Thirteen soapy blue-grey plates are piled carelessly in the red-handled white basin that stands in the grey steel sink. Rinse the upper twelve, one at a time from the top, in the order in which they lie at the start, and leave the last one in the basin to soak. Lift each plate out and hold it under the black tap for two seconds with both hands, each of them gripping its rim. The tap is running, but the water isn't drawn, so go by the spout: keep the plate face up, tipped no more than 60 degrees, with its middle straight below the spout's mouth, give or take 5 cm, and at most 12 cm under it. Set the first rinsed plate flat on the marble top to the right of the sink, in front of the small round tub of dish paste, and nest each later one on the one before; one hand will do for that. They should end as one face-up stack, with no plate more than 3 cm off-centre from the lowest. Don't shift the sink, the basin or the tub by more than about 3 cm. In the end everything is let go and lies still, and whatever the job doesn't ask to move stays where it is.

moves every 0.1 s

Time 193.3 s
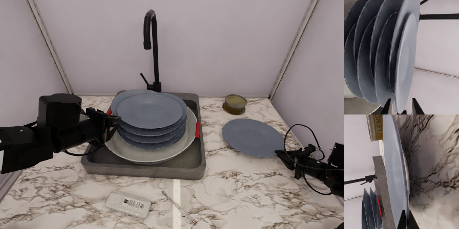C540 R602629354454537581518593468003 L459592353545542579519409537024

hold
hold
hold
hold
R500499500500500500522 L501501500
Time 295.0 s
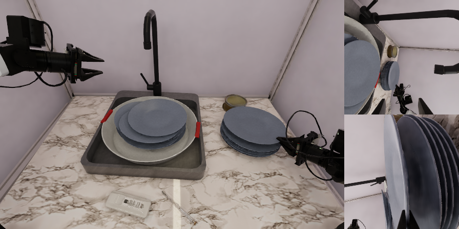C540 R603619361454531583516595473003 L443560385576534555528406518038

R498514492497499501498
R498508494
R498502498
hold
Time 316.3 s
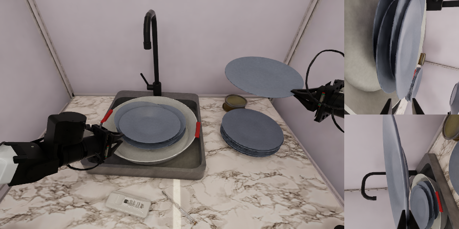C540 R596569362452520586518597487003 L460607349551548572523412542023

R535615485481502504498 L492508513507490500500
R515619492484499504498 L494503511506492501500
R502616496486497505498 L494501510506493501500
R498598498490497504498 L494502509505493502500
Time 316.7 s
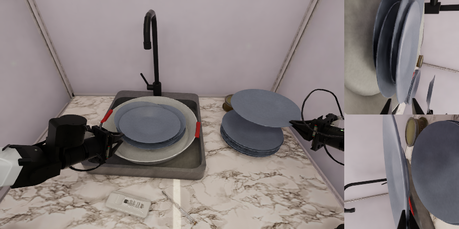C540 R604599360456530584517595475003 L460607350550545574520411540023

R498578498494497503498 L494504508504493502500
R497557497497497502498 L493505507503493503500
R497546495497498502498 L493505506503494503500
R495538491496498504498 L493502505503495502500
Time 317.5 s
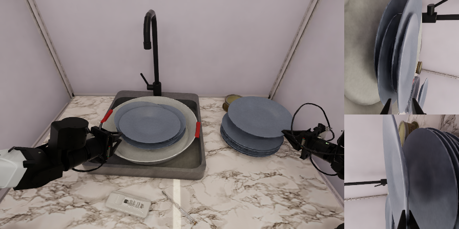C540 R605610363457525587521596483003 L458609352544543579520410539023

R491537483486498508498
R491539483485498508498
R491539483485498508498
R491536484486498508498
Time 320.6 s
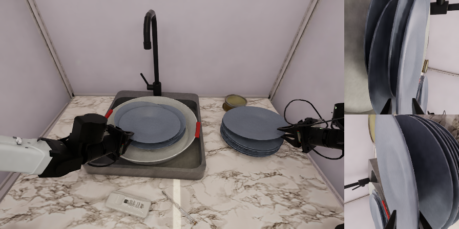C540 R602611363459558570532581451023 L466613357545549575524413542023

R513518468478503491500 L503498502
R516516464484503494500 L502498501
R515510468489503496500 L501498501
R510507476493502497500 L501498501
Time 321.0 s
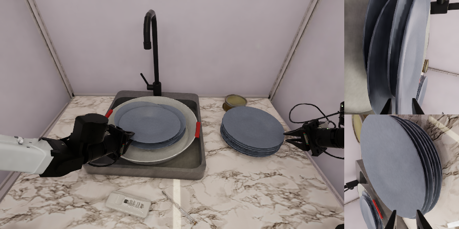C540 R606611357464567565535575443023 L467613357545549575524413542023

R506512481492501498500 L501497501
R503515485492500499500 L501498501
R501516487492500499500
R500515490493501500500
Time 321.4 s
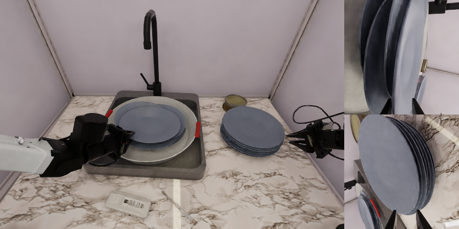C540 R607610355464568564536573442023 L467613357546547575524412541023

R500514491494501500500
R500513492494501500500
R500513492494501500500
R500513492494501500500
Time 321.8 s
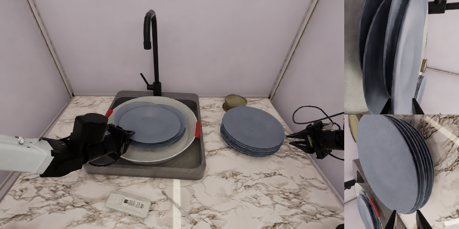C540 R606611354464569563536573441023 L467612357546547575524412541023

R501512493495501499500
R501511495496501499500
R501509496496501499500
R501508497497501500500
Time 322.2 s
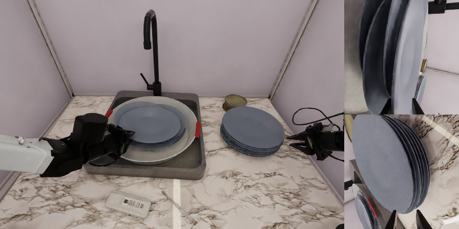C540 R607612353465570562536571439023 L467612357546547575524412541023

R500506498
R500505499
R500503499
hold
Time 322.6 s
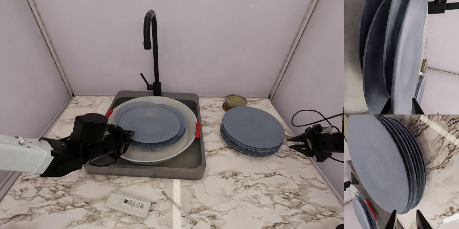C540 R607614352465572560536570438023 L467612357546547575524412541023

hold
hold
R500495501501499500514 L499501500499500501476
R500490501501499500514 L499501500499500501476
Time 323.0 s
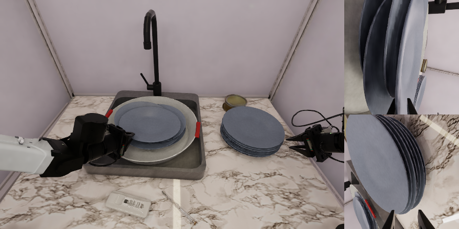C540 R607614352465572560536570438032 L467612357546547575524412541008

R500476501502498501510 L500500500499500500488
R500461502503498501500 L499502499
R500435505507496502500 L499503498
R498415505510494503500 L499503499
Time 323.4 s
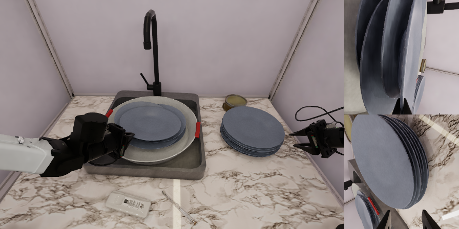C540 R608606353464572560536570438037 L467612357546547576523412540003

R481407507511491505500 L498500499
R464409507511489508500 L498496499
R439430511509487510500 L498484500500500501498
R421447514508486512500 L497473500
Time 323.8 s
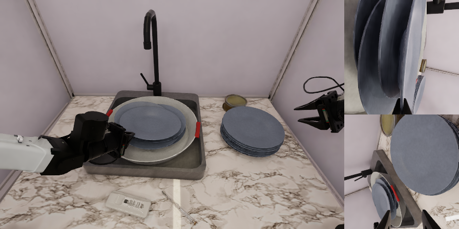C540 R599584357456565562540576449037 L467611357546548575524412541003

R412459519508487513500 L494459509503504499498
R415459526510490513500 L491446518505509497498
R420455534513492512500 L489436532509517492498
R422454540515494512500 L487426543512522488498
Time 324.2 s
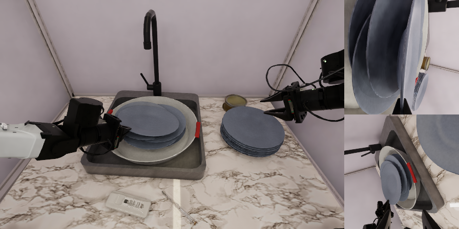C540 R571579361440558555540581458037 L463606361550554568529416545003

R422454543515494512500 L489418549516526485498
R421453542516494512500 L496411551520530483498
R420450542516494513500 L503411548522533483498
R419449540517494513500 L504413541522535483498
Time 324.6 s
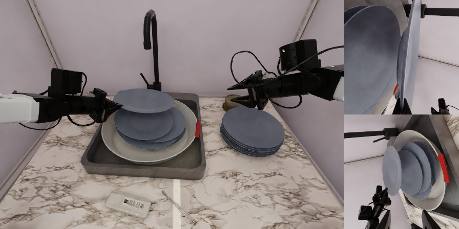C540 R546574371430549551537587468037 L455593379566546559527412539003

R425450538516495513500 L506418528521531485498
R430452537515496512500 L506422518520526487498
R444456533512498510500 L508430505518519490498
R454460530510499508500 L509436498516515492498
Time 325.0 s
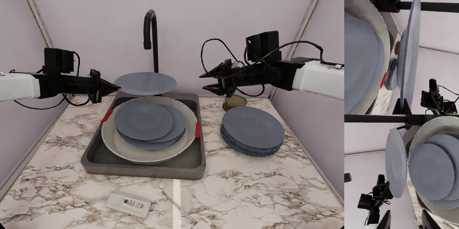C540 R525569380423541549533591477037 L454581387579536550524408529003

R466465523508501507500 L508446495514511494498
R474469518507501506500 L506453496513509495498
R482473512506502505500 L504459498513507495498
R486474509505502505500 L504461499514506495498
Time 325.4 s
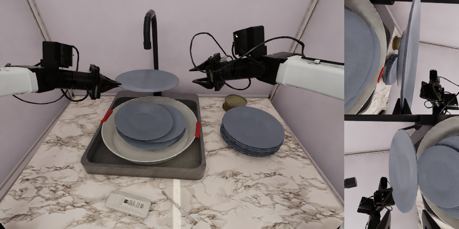C540 R519566385422538550532592479037 L455577386581536546525408529003

R490476506505501505500 L504461501515506495498
R492476504505501505500 L504461501515505495498
R493478502505501504500 L504460501515505494498
R494478502505501504500 L504460502516505494498
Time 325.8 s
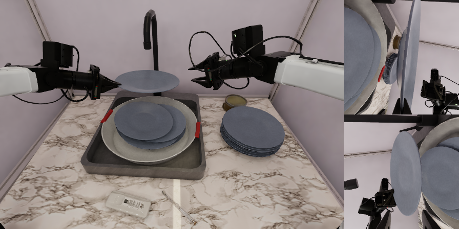C540 R518566386422538551532593479037 L455577385581536545525408529003

R494478502505501504500 L504461502515505494498
R494478502505500504500 L504464502515504495498
R494479501504500504500 L502470502513502496498
R496484501504500503500 L500479502510501498498
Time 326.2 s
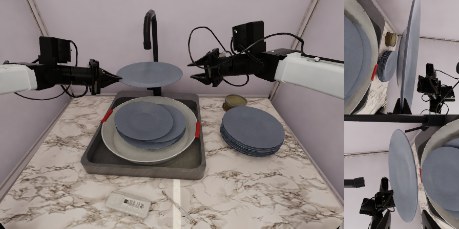C540 R517561386422535552529594482037 L457571385585529544522405521003

R498492502 L498486502507499499498
R499498501 L498490501505499500498
L497492501503498500498
L498494500
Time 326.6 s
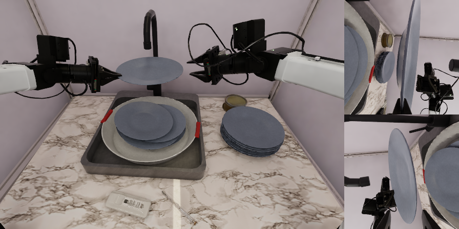C540 R516560386421533552528594483037 L457569386585526545521404516003

L498497500
hold
L499503501
L499505502
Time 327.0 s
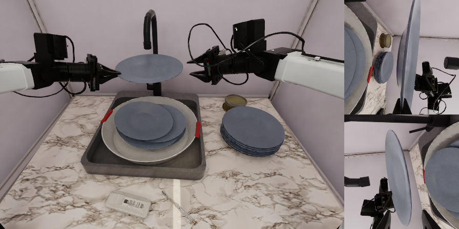C540 R516560386421533552528594483037 L457567385585525545521403515003

L499505502
L499505502
L499504501
L500504501
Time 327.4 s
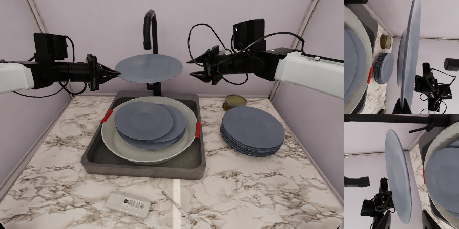C540 R516560386421533552528594483037 L457567386585526546521403515003

L500504500
L500504500
L500504500
L500504500
R498502500 L500504500
R496503500 L501504499
R491506502499499500500 L501503499
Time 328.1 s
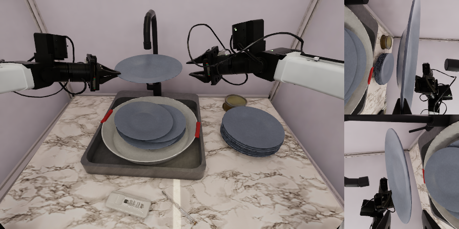C540 R516561386421533552529594483037 L457567386585526547521403515003

R487509503499498500500 L500503500
R481512504499497500500 L500503500
R478514504498497500500 L500503500
R478512504499496500500 L501502500
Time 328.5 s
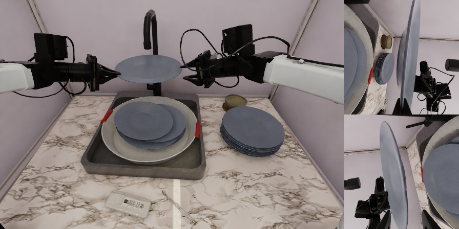C540 R510565387420535549530594482037 L456567386585526546521404516003

R480509504499497500500
R486506503
R491503501
R496502500
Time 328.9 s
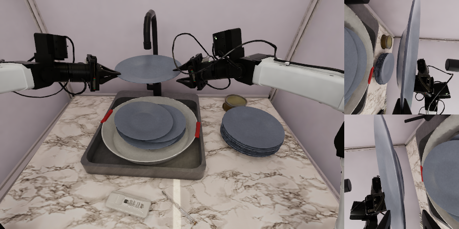C540 R505568388419536547531593482037 L456567386585526546521404516003

hold
hold
R500499502
R500498501
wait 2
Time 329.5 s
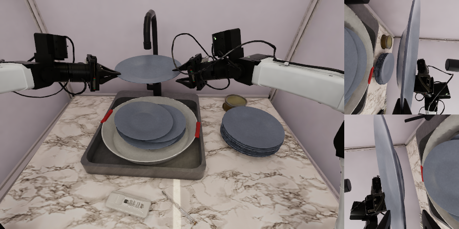C540 R505568388419535547531594482037 L456567386585526546521404516003

hold
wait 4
R500500500501499501463
R500500500501499502463
R500500500502499504478
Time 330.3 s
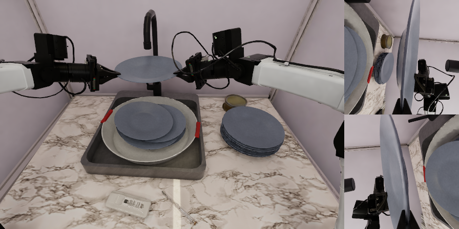C540 R504566388418533547529594484004 L456567386585526546520404518003

R501504500502500505500
R502504499502500505500
R503504498501500504500
R504503497
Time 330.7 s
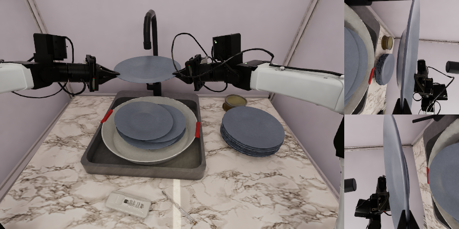C540 R503567389417528548525596487003 L455568386584527547521404517003

R505501496 L502499499
R505500496 L502499499
R505500496 L502499499
R504500495 L502499499
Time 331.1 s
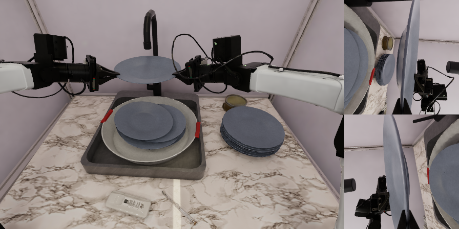C540 R503568389417527549524596487003 L455568386584527547522404516003

R504499495 L502499499
R503498495 L501498499
R502498497 L500498499
R501499497
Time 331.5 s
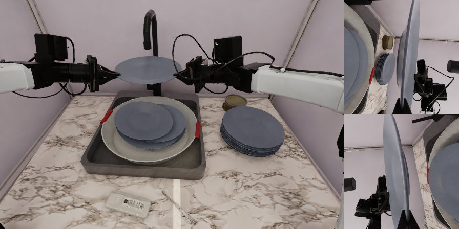C540 R504568389417527549524596487003 L456568386584527547522404517003

R501499497
R501499498
R500499498 L499498500
L499499501
